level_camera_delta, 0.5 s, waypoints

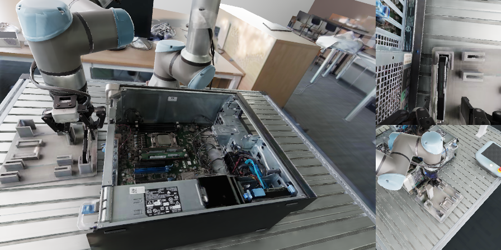R -201 427 382, 3 100 7, -95 5 -31, 45. Camera 505, 14 64 75, 98 -22 0

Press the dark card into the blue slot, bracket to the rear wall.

R500503500500499500455
